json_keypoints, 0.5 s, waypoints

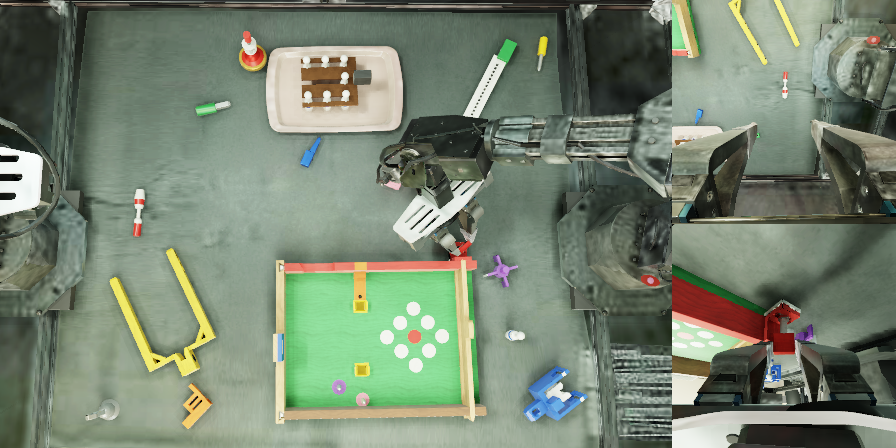R 4 -206 60, -44 -41 -80, 67 -75 1, 21. L 3 294 339, 1 0 -100, 0 100 0, 46. Camera -116 -4 858, 18 -2 -98, 0 -100 2
{"right": {"points": [56.9, -156.5, 155.6, -9.9, -190.3, 59.6, 17.5, -221.1, 60.2]}, "left": {"points": [2.0, 294.0, 458.6, 3.0, 326.8, 338.6, 2.9, 260.8, 338.7]}}

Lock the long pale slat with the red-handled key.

{"right": {"points": [28.5, -133.6, 159.1, -9.9, -193.4, 61.9, 8.2, -202.1, 62.1]}, "left": {"points": [2.1, 294.0, 458.6, 3.0, 326.5, 338.5, 3.0, 261.0, 338.7]}}
